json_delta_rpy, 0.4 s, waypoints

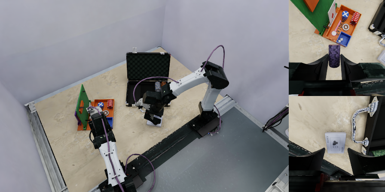R 170 -58 46, 22 22 -95, 69 -72 -1, 84. L 248 261 119, 76 -10 -64, -12 -99 0, 39. Camera -248 336 980, 50 -36 -78, -58 -82 1

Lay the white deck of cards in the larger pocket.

{"right": {"position": {"x": 4.9, "y": 7.9, "z": -20.5}, "rotation": {"roll": -3.0, "pitch": 1.8, "yaw": -0.5}, "grip": 1.00}, "left": {"position": {"x": -0.6, "y": 0.1, "z": -0.5}, "rotation": {"roll": 0.0, "pitch": 0.1, "yaw": 0.0}, "grip": 0.30}}
